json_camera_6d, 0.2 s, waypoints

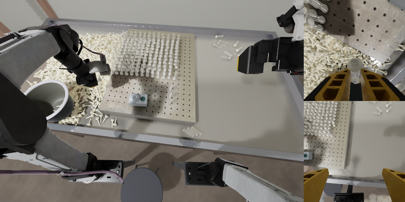R 288 -93 307, 3 -8 100, 100 3 -3, 94. L -261 -89 544, 10 33 94, 36 87 -34, 14. Camera 608, -1 -43 -90
{"right": {"position": [0.288, -0.093, 0.307], "rotation": [0.024, -0.996, -0.084, 0.999, 0.026, -0.026], "gripper": 0.094}, "left": {"position": [-0.261, -0.089, 0.544], "rotation": [0.930, -0.367, 0.033, 0.356, 0.870, -0.342], "gripper": 0.014}}

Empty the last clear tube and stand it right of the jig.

{"right": {"position": [0.288, -0.093, 0.307], "rotation": [0.026, -0.996, -0.085, 0.999, 0.028, -0.026], "gripper": 0.094}, "left": {"position": [-0.299, -0.073, 0.538], "rotation": [0.884, -0.455, 0.109, 0.465, 0.828, -0.312], "gripper": 0.009}}
